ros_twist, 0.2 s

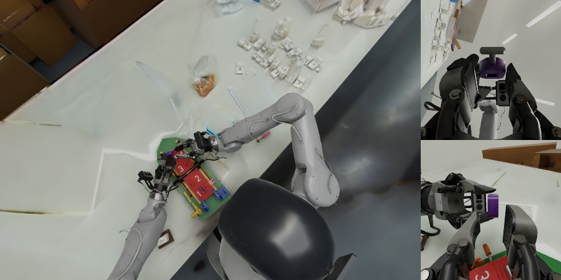R 474 -34 248, 52 84 15, 86 -51 -10, 28. L 490 13 242, 52 -85 9, 28 27 92, 29. Camera 209 44 1186, 20 -22 -95, -74 -68 0

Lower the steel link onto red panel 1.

right_twist: {linear: {x: 0.014, y: 0.016, z: 0.003}, angular: {x: 0.00, y: 0.00, z: 0.00}}
right_gripper: {position: 0.028}
left_twist: {linear: {x: 0.000, y: 0.000, z: 0.000}, angular: {x: 0.00, y: 0.00, z: 0.00}}
left_gripper: {position: 0.000}
